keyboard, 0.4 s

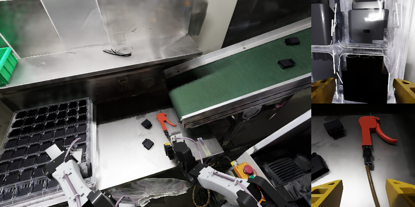R 84 744 361, -25 50 83, 96 -1 29, 47. L -356 747 210, -19 97 15, 95 14 28, 63. Camera 841, 0 76 65, 100 0 0

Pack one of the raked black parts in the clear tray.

L> a2 r24 w3 i4 j5
